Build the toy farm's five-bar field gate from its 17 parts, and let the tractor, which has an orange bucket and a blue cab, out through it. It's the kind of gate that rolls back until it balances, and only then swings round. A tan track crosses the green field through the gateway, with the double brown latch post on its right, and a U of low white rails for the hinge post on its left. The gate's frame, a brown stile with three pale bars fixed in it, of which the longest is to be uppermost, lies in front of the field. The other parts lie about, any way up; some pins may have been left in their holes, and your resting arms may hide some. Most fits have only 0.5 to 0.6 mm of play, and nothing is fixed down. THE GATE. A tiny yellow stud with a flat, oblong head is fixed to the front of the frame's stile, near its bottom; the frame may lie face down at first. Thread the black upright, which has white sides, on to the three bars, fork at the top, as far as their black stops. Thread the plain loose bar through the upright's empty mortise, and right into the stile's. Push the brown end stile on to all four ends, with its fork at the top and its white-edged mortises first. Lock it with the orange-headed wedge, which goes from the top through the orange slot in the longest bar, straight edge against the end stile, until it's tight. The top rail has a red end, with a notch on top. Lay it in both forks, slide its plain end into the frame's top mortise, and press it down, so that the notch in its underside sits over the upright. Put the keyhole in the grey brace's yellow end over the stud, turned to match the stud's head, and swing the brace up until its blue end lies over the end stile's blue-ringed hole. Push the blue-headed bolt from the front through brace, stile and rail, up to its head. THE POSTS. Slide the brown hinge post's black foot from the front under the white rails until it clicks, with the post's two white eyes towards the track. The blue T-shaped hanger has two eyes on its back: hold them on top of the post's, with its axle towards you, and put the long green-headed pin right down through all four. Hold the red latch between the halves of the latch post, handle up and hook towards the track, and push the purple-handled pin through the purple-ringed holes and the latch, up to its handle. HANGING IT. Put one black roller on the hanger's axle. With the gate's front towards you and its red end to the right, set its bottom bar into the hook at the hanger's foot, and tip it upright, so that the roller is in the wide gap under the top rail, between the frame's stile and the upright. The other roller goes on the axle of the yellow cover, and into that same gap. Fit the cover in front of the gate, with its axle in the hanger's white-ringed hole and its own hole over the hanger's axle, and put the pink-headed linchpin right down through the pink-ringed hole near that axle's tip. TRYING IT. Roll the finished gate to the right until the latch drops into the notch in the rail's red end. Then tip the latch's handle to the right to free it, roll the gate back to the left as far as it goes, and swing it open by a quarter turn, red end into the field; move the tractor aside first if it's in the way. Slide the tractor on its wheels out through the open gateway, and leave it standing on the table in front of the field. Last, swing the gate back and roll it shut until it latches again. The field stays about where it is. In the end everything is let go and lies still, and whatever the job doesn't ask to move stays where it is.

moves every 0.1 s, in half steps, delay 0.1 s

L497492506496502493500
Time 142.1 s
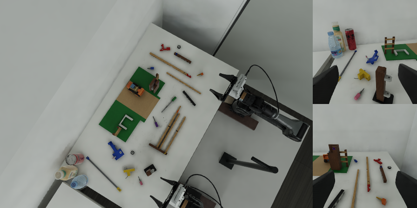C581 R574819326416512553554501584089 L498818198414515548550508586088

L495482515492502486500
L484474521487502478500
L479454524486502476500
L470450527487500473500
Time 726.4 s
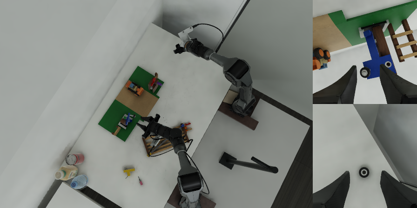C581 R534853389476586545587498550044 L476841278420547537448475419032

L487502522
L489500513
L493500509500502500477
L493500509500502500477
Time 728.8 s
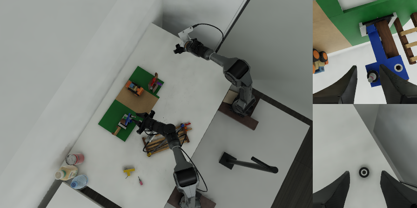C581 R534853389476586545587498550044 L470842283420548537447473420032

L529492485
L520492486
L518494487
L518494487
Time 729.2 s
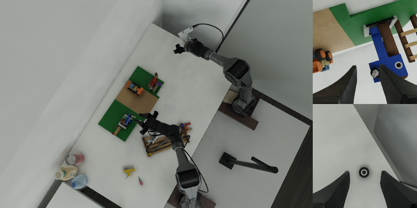C581 R534853389476586545587498550044 L474842283421548537446473420032

L521496485
L521496485
L518496487
L512494488
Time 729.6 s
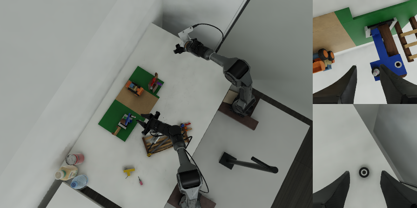C581 R534853389476586545587498550044 L476842282421548537446473420032

L507494489
L505496488
L505496488
L505496488
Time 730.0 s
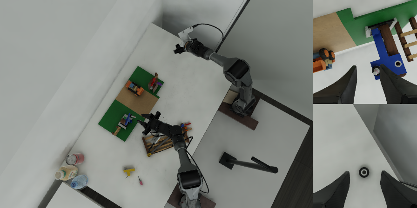C581 R534853389476586545587498550044 L477842282421548537446473420032

L503498494
L502498496
hold
hold
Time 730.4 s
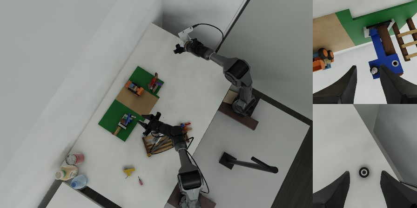C581 R534853389476586545587498550044 L477841281420548537447474419032

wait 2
L491500501
L484500500
L477498500
L472498503
L478498506
L487496510
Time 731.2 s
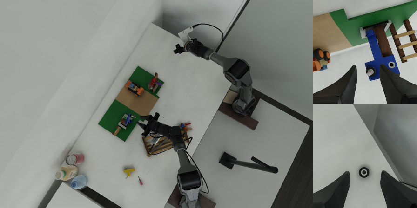C581 R534853389476586545587498550044 L475841280420548535449474418032

L494496513501504502477
L495496515501506502477
L496496514501506502488
L495498512
